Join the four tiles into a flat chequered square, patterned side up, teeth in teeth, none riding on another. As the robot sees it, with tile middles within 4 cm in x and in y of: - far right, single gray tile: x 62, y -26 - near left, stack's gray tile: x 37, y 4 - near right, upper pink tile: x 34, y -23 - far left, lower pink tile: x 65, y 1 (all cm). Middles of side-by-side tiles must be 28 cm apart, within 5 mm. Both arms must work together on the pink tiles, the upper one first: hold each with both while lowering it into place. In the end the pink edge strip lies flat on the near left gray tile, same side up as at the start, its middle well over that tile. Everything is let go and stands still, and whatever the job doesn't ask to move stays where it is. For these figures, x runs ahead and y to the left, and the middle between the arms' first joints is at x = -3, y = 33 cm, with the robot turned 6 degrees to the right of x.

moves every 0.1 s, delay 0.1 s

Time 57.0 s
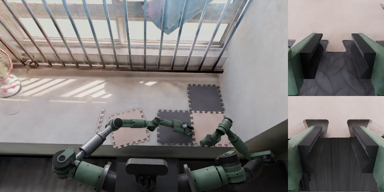C560 R614845337501600500600499495034e671793300 L593841366587550494495498400033e451766353

R494481504501503503500 L493482501
R487480507500506508527 L485479501500499500527
R482480509500510511527 L478479499500499500527
R479480510500511512520 L475479501501499500520
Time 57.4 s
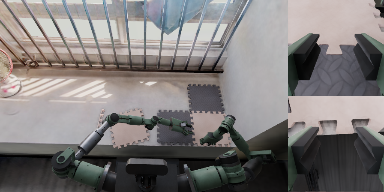C560 R611837339494600501599506488048e670793303 L589834366587550494495497400048e444760360

R479480510500510512500 L475479500
R479479511501510513500 L475479500
R479479510502511513500 L475479500
R479480510502511512500 L475480499
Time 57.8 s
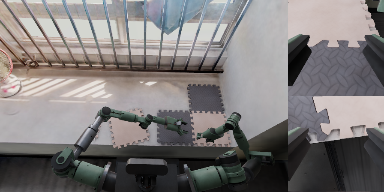C560 R602828344476597505593525473061e668795303 L578825366587550495496498400059e432755369

R478480511502511512500 L475480499
R478480510503511512500 L475479500
R479480510503510512500 L475479500
R488489506502506507500 L486488500
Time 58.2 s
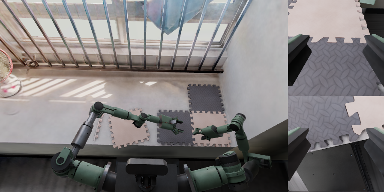C560 R593819349461591515581542459061e665797302 L568817365587550495496498400059e422749374

R497497501 L496496501
hold
hold
hold
